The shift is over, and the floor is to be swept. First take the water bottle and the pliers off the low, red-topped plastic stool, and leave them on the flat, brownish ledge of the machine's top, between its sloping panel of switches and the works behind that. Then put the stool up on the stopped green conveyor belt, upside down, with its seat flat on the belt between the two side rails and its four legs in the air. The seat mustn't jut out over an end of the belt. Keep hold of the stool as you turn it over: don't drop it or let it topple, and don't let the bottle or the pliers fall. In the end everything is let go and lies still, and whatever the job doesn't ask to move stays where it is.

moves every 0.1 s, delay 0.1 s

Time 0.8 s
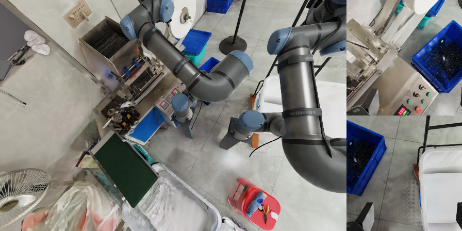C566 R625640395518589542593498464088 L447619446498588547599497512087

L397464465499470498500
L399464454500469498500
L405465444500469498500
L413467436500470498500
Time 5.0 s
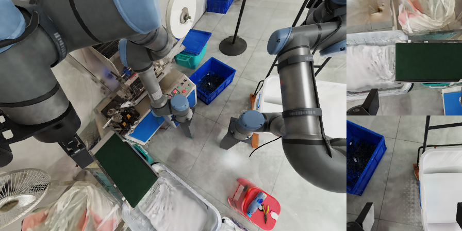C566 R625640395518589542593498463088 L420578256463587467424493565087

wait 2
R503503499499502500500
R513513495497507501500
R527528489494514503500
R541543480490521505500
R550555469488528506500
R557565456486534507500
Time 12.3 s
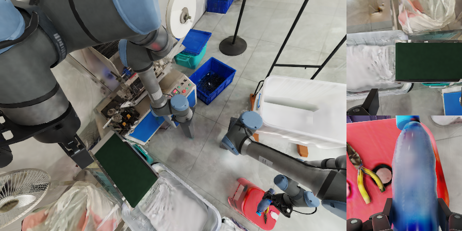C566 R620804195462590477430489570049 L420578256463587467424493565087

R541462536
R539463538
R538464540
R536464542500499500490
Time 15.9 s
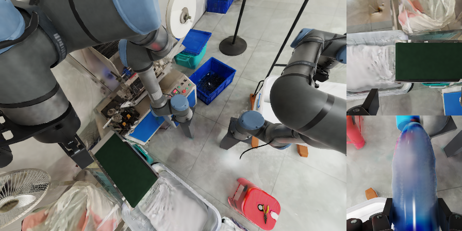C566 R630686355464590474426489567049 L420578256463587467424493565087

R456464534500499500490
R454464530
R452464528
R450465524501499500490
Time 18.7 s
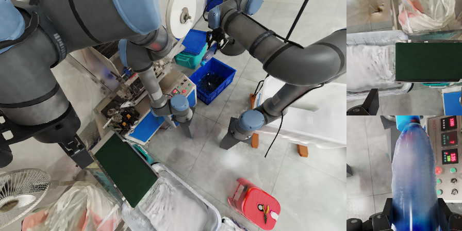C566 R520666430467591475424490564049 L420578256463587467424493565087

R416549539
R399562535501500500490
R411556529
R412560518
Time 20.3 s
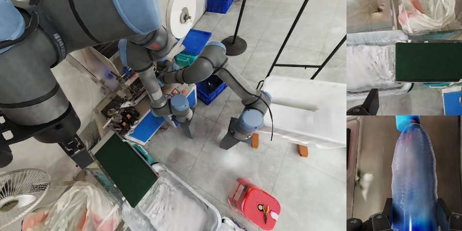C566 R410754428465590473424489564049 L420578256463587467424493565087

R497504498
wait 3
R499502499
R500503499
R500503499
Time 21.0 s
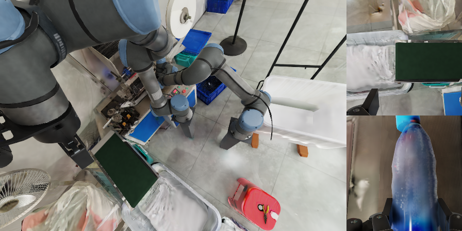C566 R409755427465590474424489564049 L420578256463587467424493565087

R500503500
R500502500
R500502500
hold
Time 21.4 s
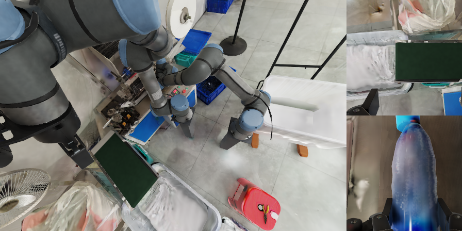C566 R410756427465590474424489564049 L420578256463587467424493565087

R500501500
hold
R500502500
R500502500
R500502500
hold
R500501500
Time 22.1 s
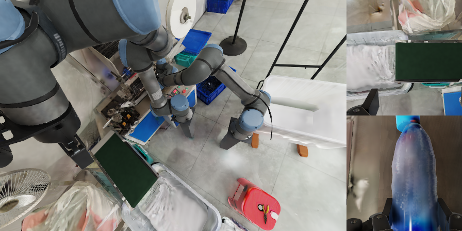C566 R409757427465590474424489564049 L420578256463587467424493565087

R500501500
R500502500
R500502500
R500502500
R500500500
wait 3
R500500500500500500522
R500500500500500500522
R500499500500500500522
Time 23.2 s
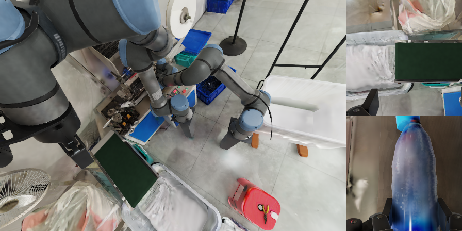C566 R409757427465590474424489564054 L420578256463587467424493565087

R500498500500500500516
R506477499
R512456498
R525444497500500500518
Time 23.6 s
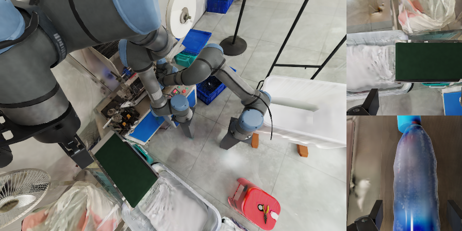C566 R411750426466590473424490564070 L420578256463587467424493565087

R534448497500500500518
R543454496500500501517
R545457496500500501506
R548461497
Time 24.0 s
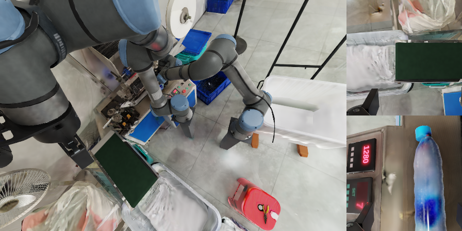C566 R425734425465590473424490564088 L420578256463587467424493565087

R549461499
R551463502
R551463504
R549464512
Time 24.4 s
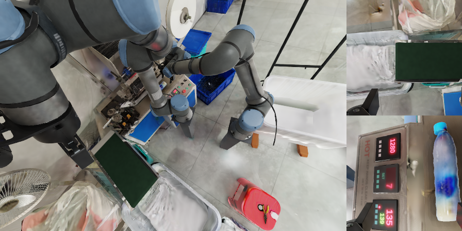C566 R443720426465590473424490564088 L420578256463587467424493565087

R546464519
R529477515
R511488507
R500498500
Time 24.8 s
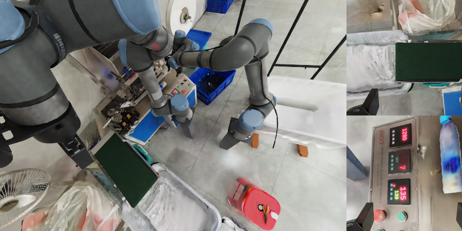C566 R455712431465590473424490564088 L420578256463587467424493565087

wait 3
R504500501501500500500
R518502505502499498500
R539507510504498496500
R562510514505496494500
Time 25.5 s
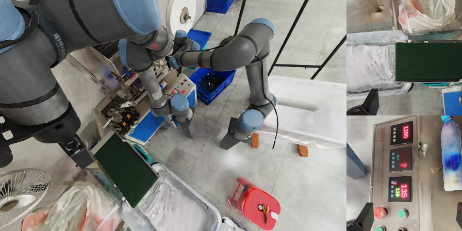C566 R461713432467591475423490563088 L420578256463587467424493565087

R581514514505495492500
R600516513505493490500
R616518507505492488500
R629518499504489486500
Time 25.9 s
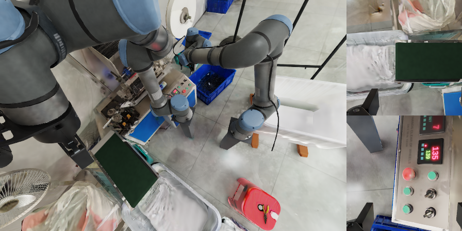C566 R495718437480596479417495556088 L420578256463587467424493565087

R639517487502488485500
R646516475499486484500
R650515460496485484500
R649512447493483485500
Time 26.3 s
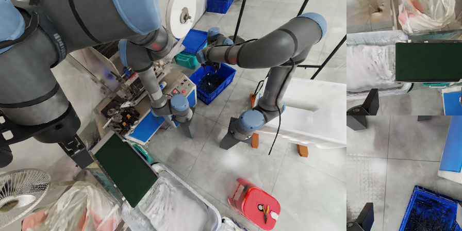C566 R547725431503597478409512541088 L420578256463587467424493565087

R594507461494489491500
R589505454492489492500
R598505438489487491500
R586504445491489492500
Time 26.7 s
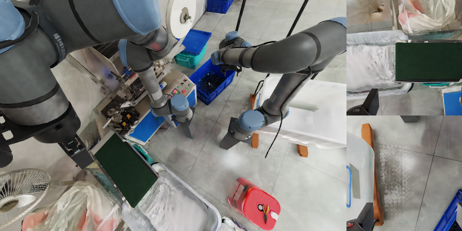C566 R587727412520593470407527523088 L420578256463587467424493565087

R576502440490489493500
R579502427486488494500
R601501397479483493500
R586499399479484496500
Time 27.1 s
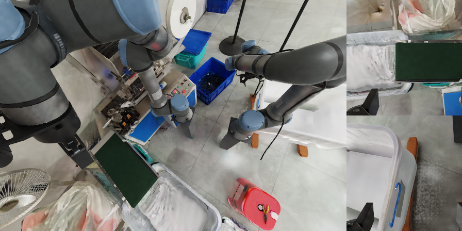C566 R618728386534585459407538502088 L420578256463587467424493565087

R571497401479485498500
R557497407480488500500
R544497416481489501500
R533497428483491502500
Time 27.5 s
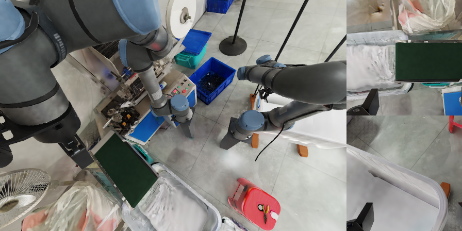C566 R642727352543572445410536476088 L420578256463587467424493565087

R524497441486493502500
R516498456490495502500
R509499473494497501500
R504499488497498501500
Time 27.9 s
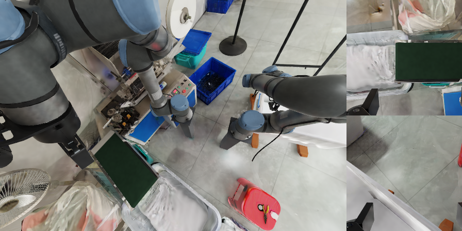C566 R649726334546564439411530465088 L420578256463587467424493565087

R502500497
R501500499
hold
hold
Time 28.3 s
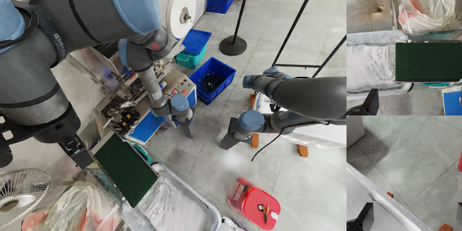C566 R649726334546564439412530464088 L420578256463587467424493565087

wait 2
R501501498500502501500
R502503495500503503500
R504505494500505506500
R505507492500506508500
R508509490500508510500
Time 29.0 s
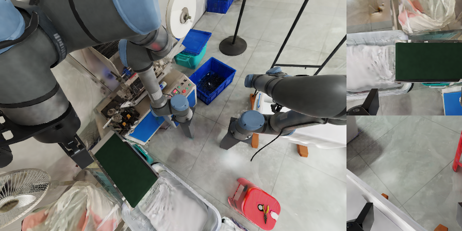C566 R651728331539566436408524469088 L420578256463587467424493565087

R509511488501509511500
R512513486502510512500
R514516483503510513500
R518518479504511514500
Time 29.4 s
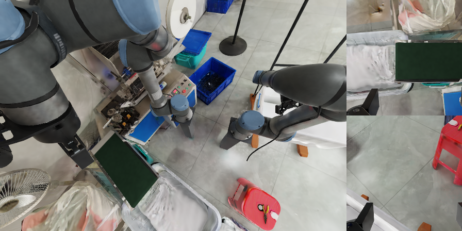C566 R655732326521572433402510480088 L420578256463587467424493565087

R520520476506511514500
R523523472508512514500
R525526466509511514500
R527528460511511514500
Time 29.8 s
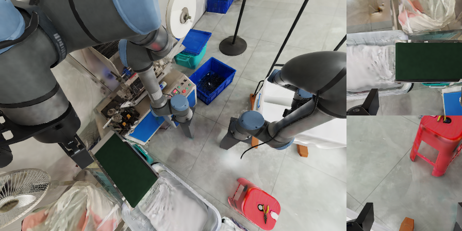C566 R663741316498579439400493495088 L420578256463587467424493565087

R528530453513511512500
R528532447514511510500
R526534439515510508500
R523536431516509506500
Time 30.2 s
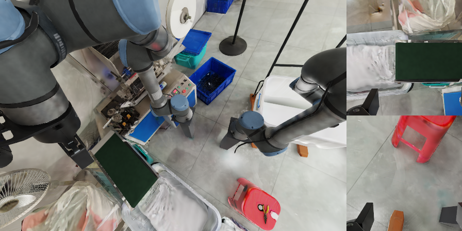C566 R673752297478586454402479506088 L420578256463587467424493565087

R518538423516509504500
R512540417516509502500
R505541412515508499500
R497541407515507497500
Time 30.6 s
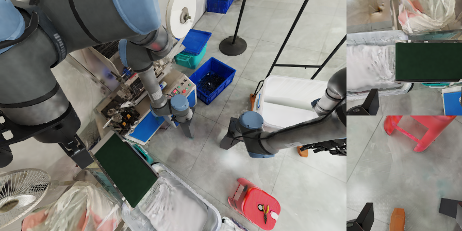C566 R679766267471593475404473511088 L420578256463587467424493565087

R487541405513506495500
R478542404512506494500
R468542406510506493500
R460541408508505492500
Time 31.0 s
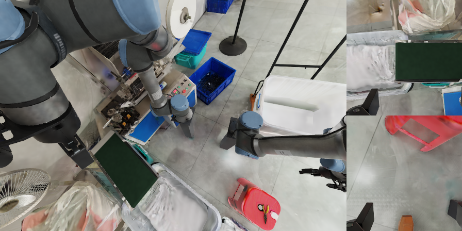C566 R673781232477597492404478515088 L420578256463587467424493565087

R452539413506504491500
R447537420505503491500
R443535427504503491500
R441533435502503492500
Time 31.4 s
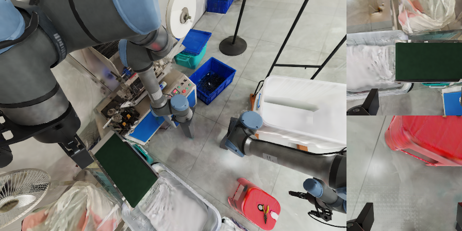C566 R654795201487599500402487518088 L420578256463587467424493565087

R441531444501503492500
R444528453500502493500
R448524461500502494500
R454520469499501496500
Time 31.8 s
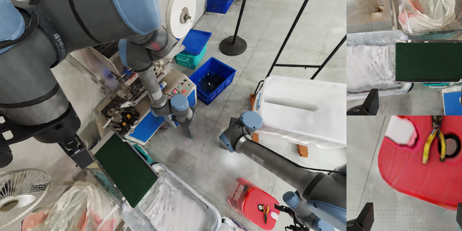C566 R633805182496600501402496521088 L420578256463587467424493565087

R463516476499501496500
R473512484499501497500
R484508490
R493504496
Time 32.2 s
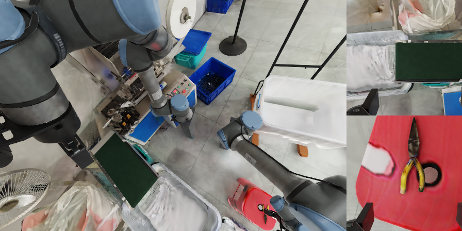C566 R622810175500600500403500523088 L420578256463587467424493565087

R499502498
hold
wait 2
R501514499
R502543498
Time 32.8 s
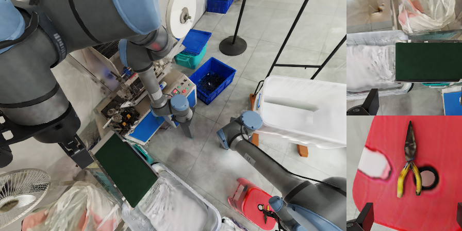C566 R622811175500600500403500523088 L420578256463587467424493565087

R501570499
R500566501
R499536502
R500510501
